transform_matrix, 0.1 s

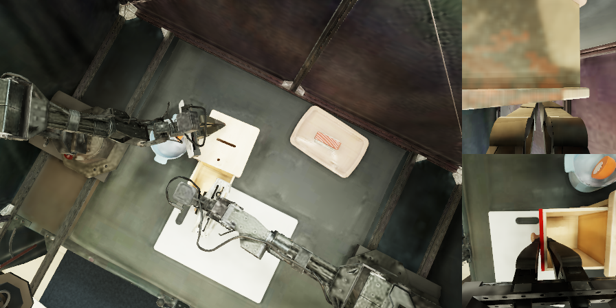R -9 85 96, -12 39 -91, 99 4 -11, 12. L 211 136 122, 58 -73 -37, 78 63 -1, 0. Camera 76 38 982, 9 4 -100, 46 -89 0
right matrix: 0.005 0.993 -0.118 -0.009 0.919 0.042 0.392 0.085 0.394 -0.110 -0.912 0.096; gripper: 0.012
left matrix: -0.240 0.779 0.579 0.211 0.284 0.627 -0.725 0.136 -0.928 -0.009 -0.372 0.122; gripper: 0.000

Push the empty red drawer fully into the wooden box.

right matrix: -0.017 0.998 -0.067 -0.006 0.919 0.042 0.392 0.087 0.394 -0.055 -0.917 0.087; gripper: 0.000
left matrix: -0.255 0.779 0.573 0.208 0.313 0.627 -0.713 0.142 -0.915 -0.003 -0.404 0.111
